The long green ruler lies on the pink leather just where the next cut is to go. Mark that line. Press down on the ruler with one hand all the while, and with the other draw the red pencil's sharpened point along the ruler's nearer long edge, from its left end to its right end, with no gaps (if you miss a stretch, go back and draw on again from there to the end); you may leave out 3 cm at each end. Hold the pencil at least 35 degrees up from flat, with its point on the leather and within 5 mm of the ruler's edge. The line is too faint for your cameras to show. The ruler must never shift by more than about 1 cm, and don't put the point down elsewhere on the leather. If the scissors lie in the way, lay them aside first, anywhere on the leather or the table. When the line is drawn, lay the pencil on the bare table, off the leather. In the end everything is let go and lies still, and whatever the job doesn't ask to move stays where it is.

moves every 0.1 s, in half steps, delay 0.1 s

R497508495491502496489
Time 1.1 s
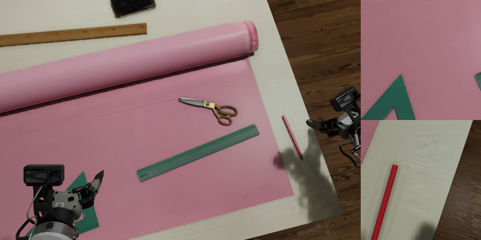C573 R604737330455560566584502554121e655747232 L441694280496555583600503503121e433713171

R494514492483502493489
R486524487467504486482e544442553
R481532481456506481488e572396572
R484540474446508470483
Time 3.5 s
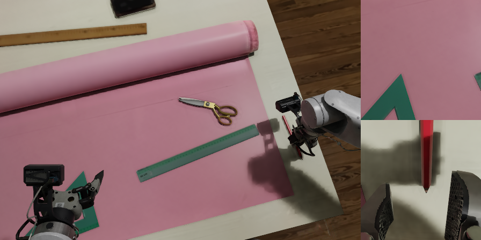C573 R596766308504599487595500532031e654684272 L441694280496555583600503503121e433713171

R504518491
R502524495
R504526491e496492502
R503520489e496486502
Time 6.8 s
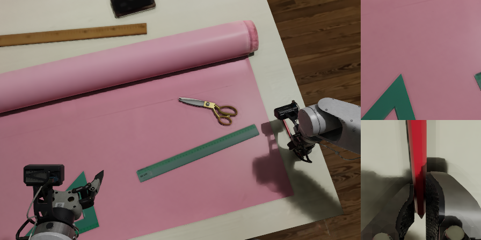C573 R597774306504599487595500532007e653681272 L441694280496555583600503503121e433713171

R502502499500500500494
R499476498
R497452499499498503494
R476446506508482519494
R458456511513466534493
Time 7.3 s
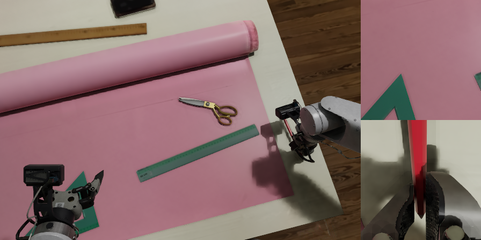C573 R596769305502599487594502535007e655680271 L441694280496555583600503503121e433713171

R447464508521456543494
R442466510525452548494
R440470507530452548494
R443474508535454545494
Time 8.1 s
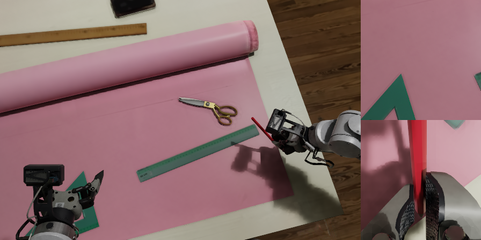C573 R572758310444582513541513590007e670686259 L441694280496555583600503503121e433713171

R444502498550466535494
R445506500551468532494
R452510496548472527493
R460514497543480520494e491532509
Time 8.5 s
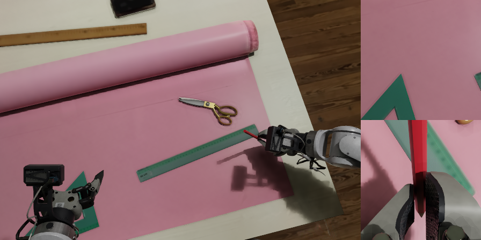C573 R560757312422557525517482597007e671691257 L441694280496555583600503503121e433713171

R471514497530488514494e491528509
R478508498519492510494
R489502501510496506494
R496500502
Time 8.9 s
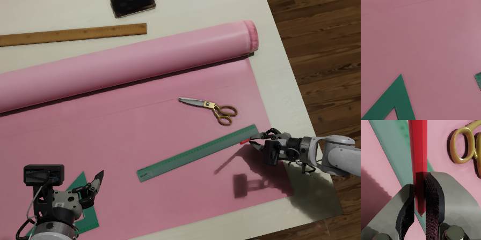C573 R555758312415544528512464593007e670695258 L441694280496555583600503503121e433713171

hold
hold
hold
R478498493 L504516503494504494460
R458498484 L508530502492506489460
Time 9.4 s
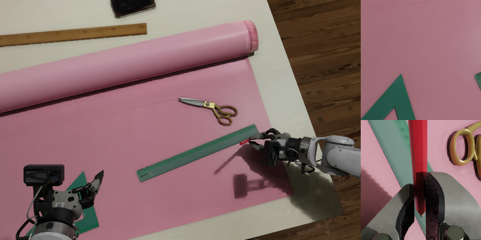C573 R554759312415544528512464592007e669695259 L441695280497555583600502502115e433713170

R425498465 L514560506483510477460e494482485
R407500457 L521580509474516468460e491472482
R393498448 L516602509466516466460
R390498447 L519604510464518462460
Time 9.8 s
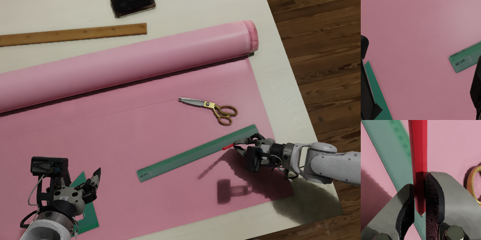C573 R540759307415544530513463592007e662697266 L445707281515565574599485494057e432710170

R390498447e427534546 L526606511461518462460e495490537
R390498447e422540541 L525602514461518462465e497492549
R391500449 L522604511459518465480
R391500449 L525604514459518465500
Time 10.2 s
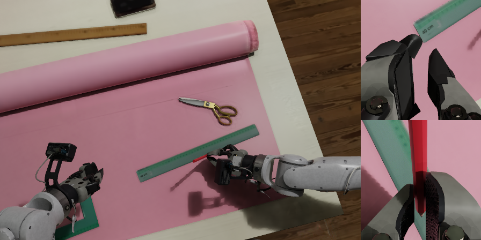C573 R519759299415544529513463592007e647702275 L450729282542575551590457489002e432709178

R393500448 L531600515457518466500
R391498449 L525600514456518469500e497438588
R394498450e401538510 L517596511457516475500
R394498450e403542502 L513594511457514480500e525414623
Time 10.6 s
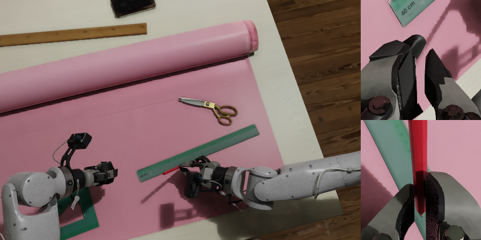C573 R499759290415544529512463592007e628706281 L457748284565572522575434493000e433706194

R418498460 L505576509466510487500e534414620
R438498469 L495560507471508493500e548414620
R468498487 L480538506480502501500e539436586
R487498493 L470520507490500507500e525456552
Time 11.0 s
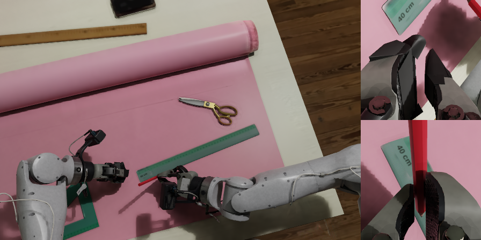C573 R484759284414544528512463592007e614711281 L463759285576565505565424500000e437696210

L471506504496498509500
L488502499
hold
hold
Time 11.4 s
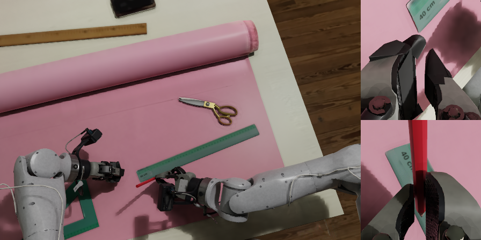C573 R484759283414544528511463592007e613712281 L459761286573568503568427503000e440691216

hold
L519508501
L539518504
L555530500
L559536500
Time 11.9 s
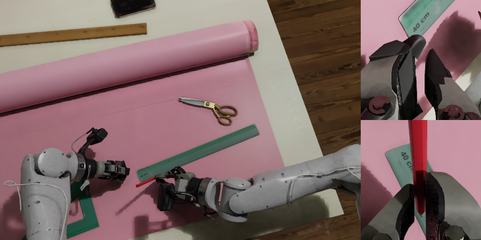C573 R484759283414544528512464592007e613712281 L464763287573568504568427503000e440690216

L539526497
R481502494 L520528496
R461504487 L513536500
R447502476 L510534497
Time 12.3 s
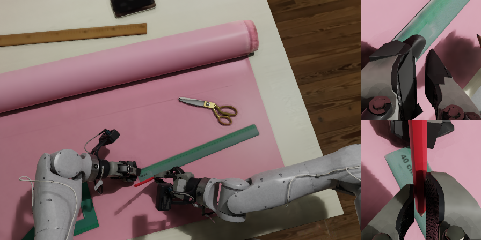C573 R481759283415544528512464592007e610712280 L471769287573568503568427502000e440692217

R447502474 L503524496
R454502477 L497514499
R470502486 L499510498
R479508491 L498510496
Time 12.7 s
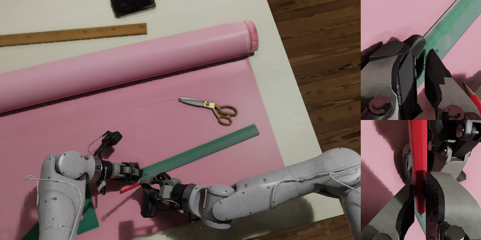C573 R472759279414544528512464592007e601714279 L472773287573568503568427503000e441694218

R483514493 L499512494e503494505
R485516492 L498514492e503494505
R490514494 L498514492
R498512496 L498514492
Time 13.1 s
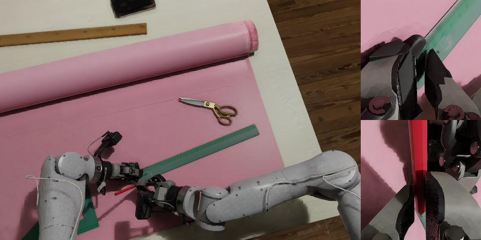C573 R469761278414544528512464593007e598715278 L472773287574567504567426502000e442693218

R504512500 L498514492
R506512503 L498514492
R510512506 L498514492
R510512506 L498514492
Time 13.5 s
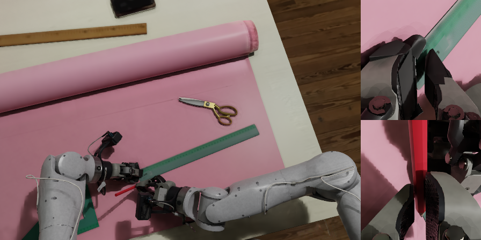C573 R469763278414543528512464593007e598716277 L472773287574567504567426502000e442693218

R510512502 L498514492
R506508499e508512498 L498514492
R504504498e505510497 L498514492
L498514492
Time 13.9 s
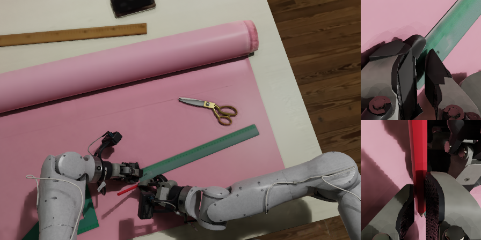C573 R471765278415544528512464592007e599717277 L472773287574567504567426502000e442693218

L498514492
L498514492
L498514492
L498514492
L498514492
L498514492
L498514492
L498514492
L498514492
L498514492
R501502502 L498514492
R502504504 L498514492
R502504504 L498514492
R502504504 L497514490
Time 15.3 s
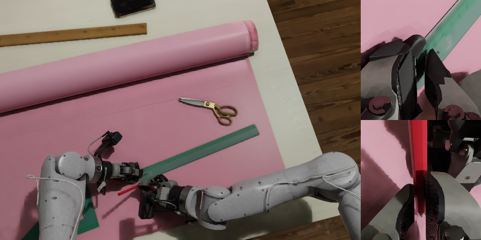C573 R471765278414544528512464592007e600718277 L472773287574567504567426502000e442693218

L497514490
L498514492
L498514492
L497514490
L497514490
L497514490
L497514490
L497514490
L497514490
L497514490
L497514490
R501502502 L497514490
R504504503 L497514490
R504504503 L497514490
L497514490
L497514490
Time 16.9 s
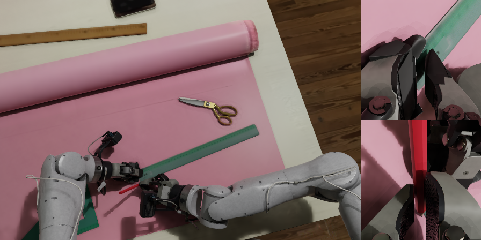C573 R471766279414543528512464592007e600718277 L472773287574567504567426502000e442693218

L497514490
L497514490
L497514490
L497514490
L497514490
L497514490
L497514490
L497514490
L497514490
L497514490
R501502502 L497514490
R502504504 L497514490
R502504504 L497514490
R502504504 L497514490
R502504504 L497514490
R502504504 L497514490
R502504504 L497514490
R502504504 L497514490
R502504504 L497514490
R502504504 L497514490
R502504504 L497514490
R502504504 L497514490
R502504504 L497514490
R502504504 L497514490
R502504504 L497514490
R497498499 L497514490
R493494495 L497514490
R494494497 L497514490
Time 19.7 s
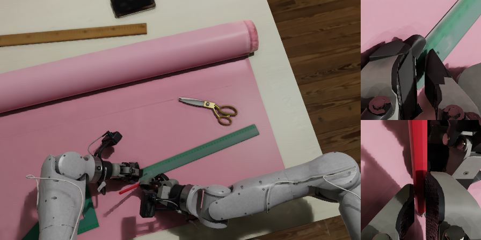C573 R471766279414543528512464592007e600718277 L472773287574567504567426502000e442693218

R494494497 L497514490
R495494496 L497514490
R496494497 L497514490
R496494497 L497514490
R495494496 L497514490
R496494497 L497514490
R496494497 L497514490
R497494499 L497514490
R497494499 L497514490
R498496501 L497514490
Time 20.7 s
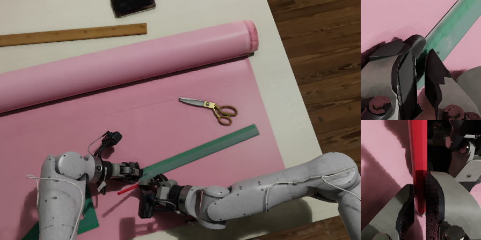C573 R471766279415544528511464592007e600718277 L472773287574567504567426502000e442693218

L497514490
L497514490
L497514490
R500500500 L497514490
R500504500 L497514490
R503506501 L497514490
R505508502 L497514490
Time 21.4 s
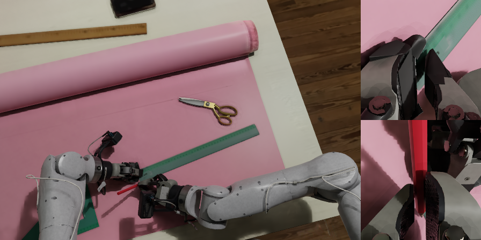C573 R470765279414543528512464592007e600718277 L472773287574567504567426502000e442693218

R514508504 L497514490
R519506506 L497514490
R520506508 L497514490
R518504508 L497514490
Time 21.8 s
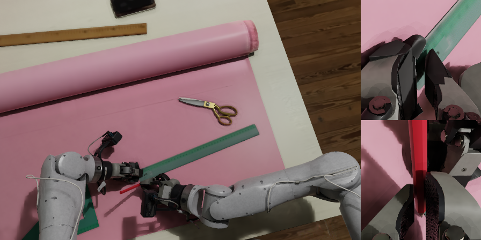C573 R472765279414543528512464593007e601718277 L472773287574567504567426502000e442693218

R520504508 L497514490
R520504508 L497514490
R520506508 L497514490
R520504508 L497514490
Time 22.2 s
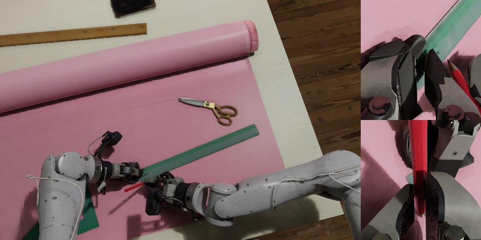C573 R476765281414543528512464593007e605717278 L472773287574567504567426502000e442693218

R520504508 L497514490
R520504508 L497514490
R520506508 L497514490
R520504508 L497514490
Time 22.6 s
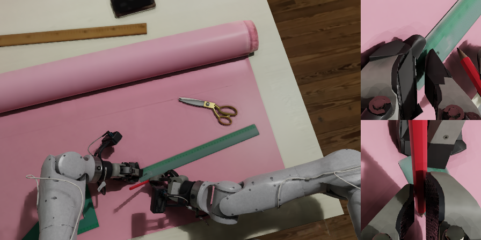C573 R479765282414543528512464593007e608717279 L472773287574567504567426502000e442693218

R519504510 L497514490
R519504510 L497514490
R520504508 L497514490
R519504506 L497514490
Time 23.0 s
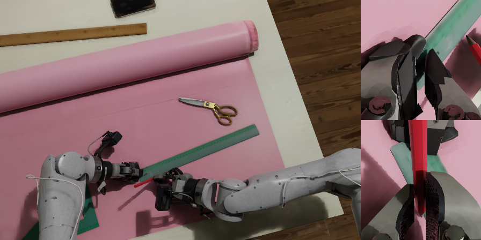C573 R482765284414543528512464592007e611716279 L472773287574567504567426502000e442693218

R520504508 L497514490
R520504508 L497514490
R520504508 L497514490
R520504508e521506498 L497514490
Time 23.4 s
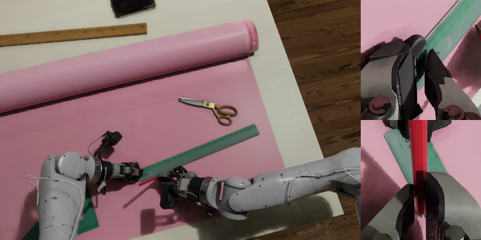C573 R485765285414543528512464592007e615716279 L472773287574567504567426502000e442693218

R521506509e523508497 L497514490
R520506508 L497514490
R520504508 L497514490
R519502506 L497514490
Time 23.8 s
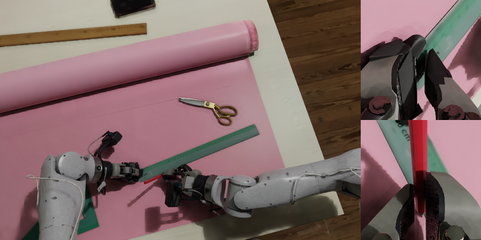C573 R489766286414543528512464592007e618716279 L472773287574567504567426502000e442693218

R520504508 L497514490
R518504508 L497514490
R519504510 L497514490
R520504508 L497514490
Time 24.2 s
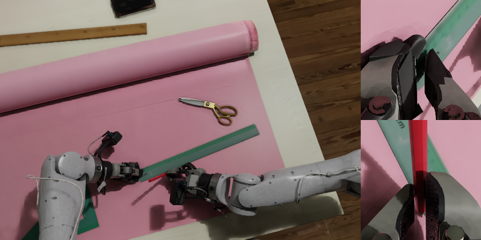C573 R492766287414543528512464592007e621716279 L472773287574567504567426502000e442693218

R520504508 L497514490
R520504508 L497514490
R520504508 L497514490
R520504508 L497514490
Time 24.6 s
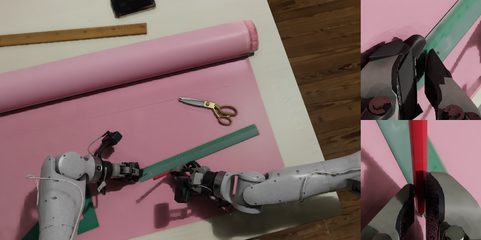C573 R495765289414543528512464592007e625715279 L472773287574567504567426502000e442693218

R520504508 L497514490
R520504508 L497514490
R520504508 L497514490
R520504508 L497514490
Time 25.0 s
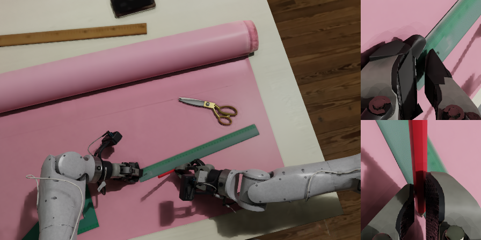C573 R498765290414543528512464592007e628715279 L472773287574567504567426502000e442693218

R520504508 L497514490
R522504507 L497514490
R519504506 L497514490
R520504508 L497514490
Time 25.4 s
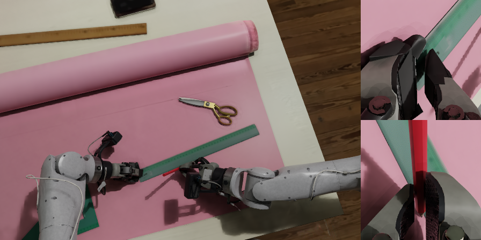C573 R502765291414543528512464592007e631714278 L472773287574567504567426502000e442693218

R520504508e520506491 L497514490
R520504508e520506491 L497514490
R520504508 L499514489
R519504506 L497514490
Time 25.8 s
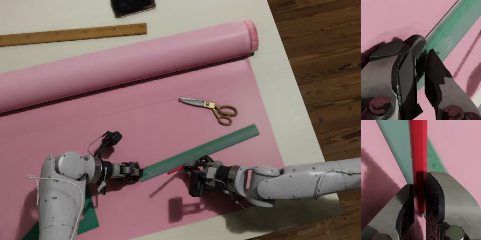C573 R505765293414543528511464592007e635714277 L472773287574567504567426502000e442693218

R520504508 L497514490
R520504508 L497514490
R520504508 L497514490
R519504506 L499514489
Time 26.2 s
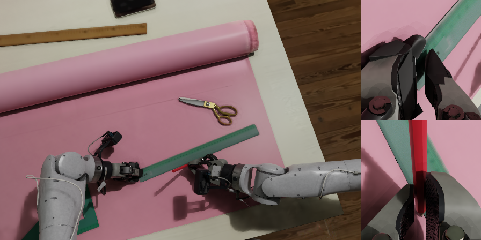C573 R508766294414543528512464592007e638714276 L472773287574567504567426502000e442693218

R520504508 L499514489
R520504508 L497514490
R514504504 L497514490
R513504502 L497514490
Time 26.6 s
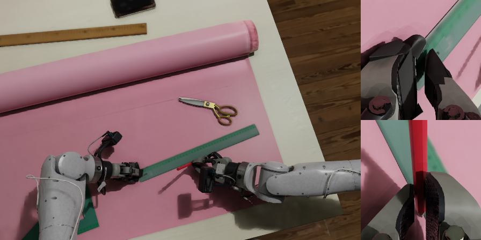C573 R511766295414543528512464592007e641713276 L472773287574567504567426502000e442693218

R513504502 L497514490
R514504506 L497514490
R514504504 L497514490
R514504504 L497514490
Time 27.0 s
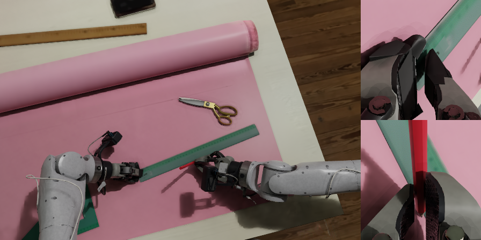C573 R513765296414543528512464592007e642712275 L472773287574567504567426502000e442693218

R513504502 L499514489
R510504502 L499514489
R505504502 L497514490
R503504501 L497514490
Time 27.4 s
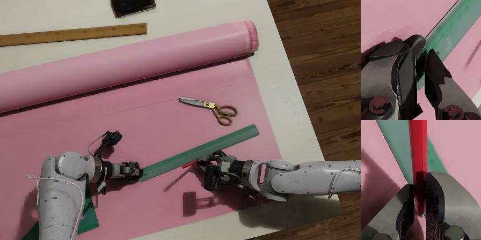C573 R515766297414543528512464592007e644712274 L472773287574567504567426502000e442693218

R503504501 L497514490
R503504501 L497514490
R503504501 L499514489
L499514489
L497514490
L497514490
L497514490
L499514489
L497514490
L497514490
L497514490
R505500502 L499514489
R506500503 L499514489
R511500503 L497514490
R514500504 L497514490
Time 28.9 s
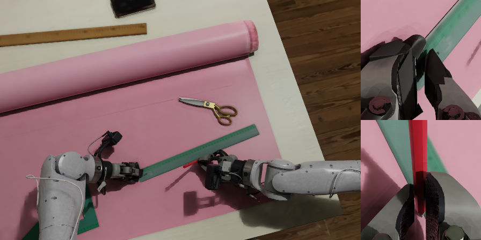C573 R516766297414543528512463592007e645712274 L472773287574567504567426502000e442693218

R516500505 L497514490
R516500505 L499514489
R516500505 L497514490
R516500505 L497514490
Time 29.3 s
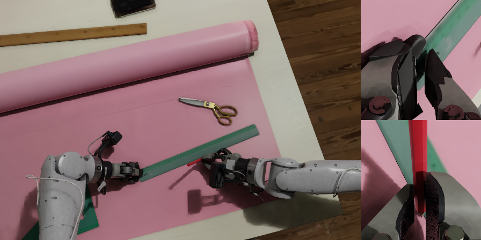C573 R519766298414543528512463592007e647711273 L472773287574567504567426502000e442693218

R516500505 L499514489
R516500505 L499514489
R516500505 L497514490
R516500505 L497514490
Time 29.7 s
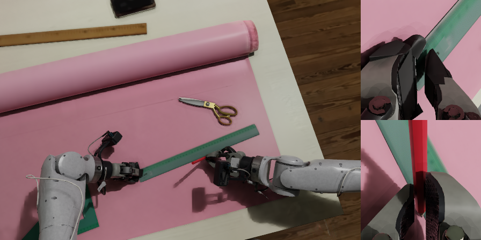C573 R522766300414543528512464592007e650710272 L472773287574567504567426502000e442693218

R518500504 L497514490
R518500504 L499514489
R516500505 L499514489
R516500505 L497514490
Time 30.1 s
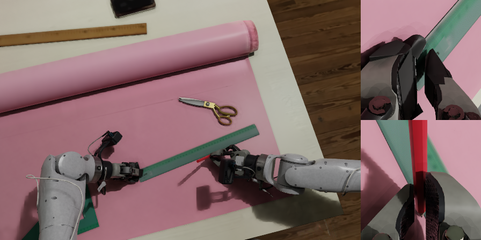C573 R525766301414543528512464592007e652709271 L472773287574567504567426502000e442693218

R516500505 L497514490
R516500505 L499514489
R516500505 L499514489
R516500505 L497514490
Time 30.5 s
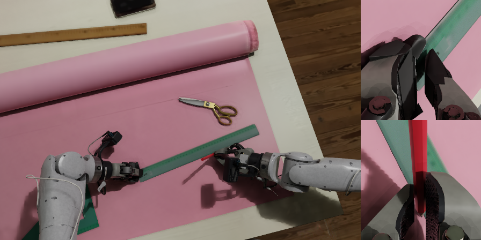C573 R529766302414543528512464592007e655708269 L472773287574567504567426502000e442693218

R516500505 L497514490
R516500505 L499514489
R516500505 L499514489
R516500505 L497514490
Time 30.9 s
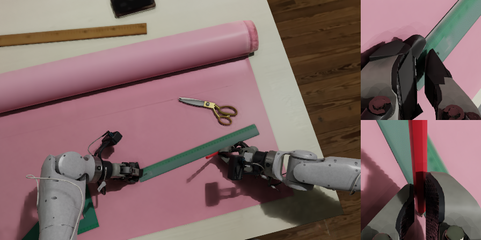C573 R532766304414543528512464592007e657707268 L472773287574567504567426502000e442693218

R517500507 L497514490
R517500507 L499514489
R517500507e514506488 L499514489
R517500507e514506488 L497514490
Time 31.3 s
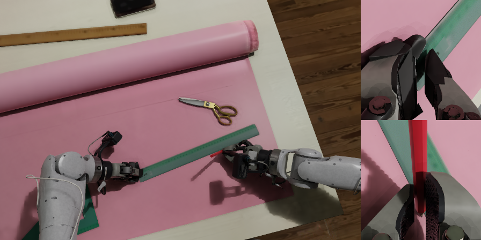C573 R535766305414544528511464592007e659707266 L472773287574567504567426502000e442693218

R515500508 L497514490
R515500508 L499514489
R517500507 L499514489
R518500508 L497514490
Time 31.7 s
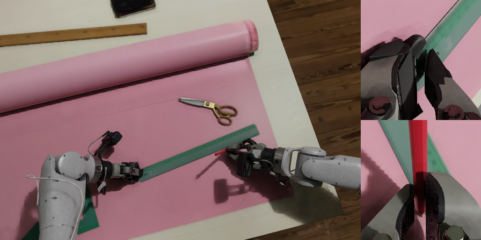C573 R538766306414543528511464592007e662707265 L472773287574567504567426502000e442693218

R518500508 L497514490
R516500509 L499514489
R516500509 L499514489
R518500508 L497514490
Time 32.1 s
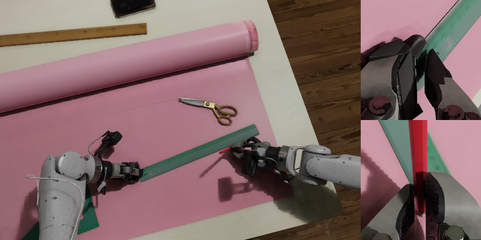C573 R541766307414543528511464593007e663706263 L472773287574567504567426502000e442693218

R518500508 L497514490
R518500508 L499514489
R516500509 L499514489
R518500508 L497514490
